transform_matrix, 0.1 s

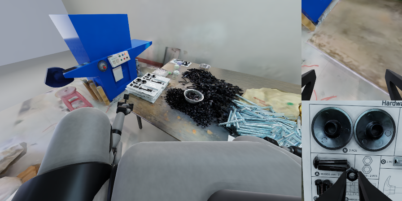R 176 -566 77, 26 -17 -95, -59 -81 -2, 15. L 594 294 73, 75 15 -64, 0 -97 -23, 89. Base. Camera 65 60 685, 70 0 -72, -1 -100 0
right matrix: 0.767 -0.585 0.261 0.176 -0.561 -0.811 -0.169 -0.566 0.311 -0.017 -0.950 0.077; gripper: 0.015
left matrix: 0.661 -0.004 0.750 0.594 -0.173 -0.974 0.147 0.294 0.730 -0.227 -0.645 0.073; gripper: 0.089
base: 0.000 0.000 0.000

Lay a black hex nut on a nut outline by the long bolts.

right matrix: 0.758 -0.600 0.255 0.161 -0.572 -0.800 -0.183 -0.584 0.314 -0.007 -0.949 0.072; gripper: 0.000
left matrix: 0.661 -0.004 0.750 0.594 -0.173 -0.974 0.147 0.294 0.730 -0.227 -0.644 0.073
